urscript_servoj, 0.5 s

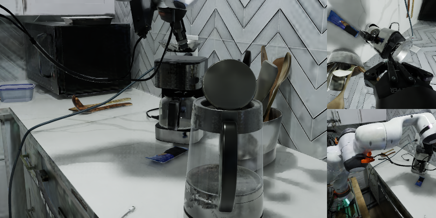R joints 108 -39 -111 -74 -1 118 6, 733 -214 308, 52 42 -74, 24 77 60, 5. Camera 175 -1151 404, 45 86 -25, 88 -47 0
servoj([1.8791, -0.6831, -1.9433, -1.2908, -0.0231, 2.0635, 0.0988])
rq_move(240)

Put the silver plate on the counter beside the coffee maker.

servoj([1.6640, -0.5599, -1.7801, -1.5520, 0.0662, 2.1728, 0.0915])
rq_move(255)
